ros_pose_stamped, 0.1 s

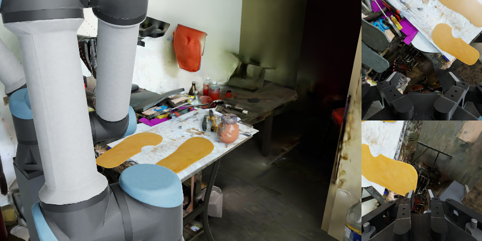R 80 110 68, 46 20 -86, -74 -45 -50, 25. L 330 313 324, 4 -1 -100, -66 -75 -2, 85. Camera -329 -755 596, 61 68 -40, 74 -67 0
right_pose: {position: {x: 0.0800, y: 0.1103, z: 0.0683}, orientation: {x: -0.838, y: 0.480, z: -0.155, w: 0.210}}
right_gripper: {position: 0.0252}
left_pose: {position: {x: 0.3297, y: 0.3129, z: 0.3241}, orientation: {x: -0.934, y: 0.356, z: -0.018, w: 0.003}}
left_gripper: {position: 0.0849}

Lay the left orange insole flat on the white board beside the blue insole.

right_pose: {position: {x: 0.0830, y: 0.1119, z: 0.0573}, orientation: {x: -0.767, y: 0.511, z: -0.234, w: 0.310}}
right_gripper: {position: 0.0222}
left_pose: {position: {x: 0.3296, y: 0.3129, z: 0.3240}, orientation: {x: -0.934, y: 0.356, z: -0.018, w: 0.003}}
